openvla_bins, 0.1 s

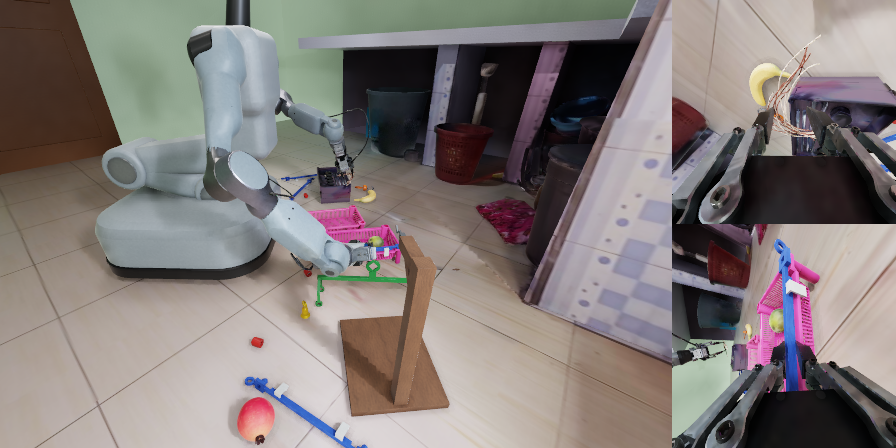R 108 102 1108, 39 1 92, 10 99 -5, 16. L 66 -258 1564, 27 61 75, -95 28 12, 46. Camera 712, 0 -87 -49

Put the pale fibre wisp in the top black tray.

128 128 128 128 128 128 0 122 112 143 130 121 131 4
